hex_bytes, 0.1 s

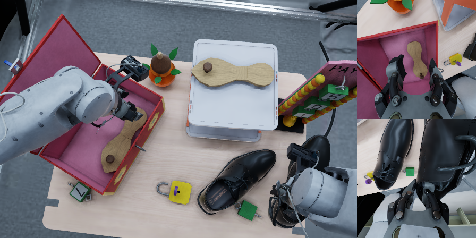R 271 795 -14, 0 100 -1, 92 0 -40, 8. L -134 778 222, 23 96 16, 77 -8 -63, 60. Camera 943, 0 97 24, 100 0 0

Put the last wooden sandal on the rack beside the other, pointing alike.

800800800800800800FFF79F7E28357FA7EB79F7FF
